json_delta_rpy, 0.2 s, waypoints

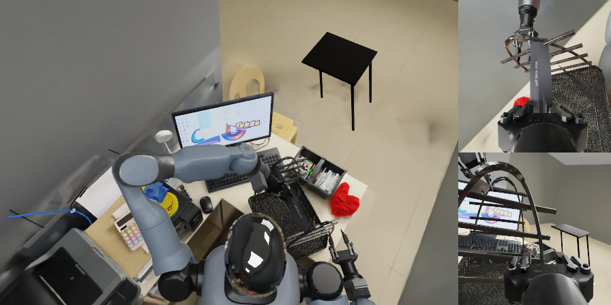R 218 -351 276, 97 12 -21, 16 -97 20, 44. L 316 -164 371, -14 -65 -74, -31 74 -60, 22. Camera -118 44 1400, 52 3 -85, 5 -100 -1

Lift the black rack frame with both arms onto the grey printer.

{"right": {"position": {"x": -4.8, "y": 2.6, "z": 2.0}, "rotation": {"roll": 0.0, "pitch": -0.2, "yaw": 0.7}, "grip": 0.43}, "left": {"position": {"x": -0.1, "y": 0.2, "z": -0.2}, "rotation": {"roll": -0.1, "pitch": 0.0, "yaw": 0.0}, "grip": 0.00}}
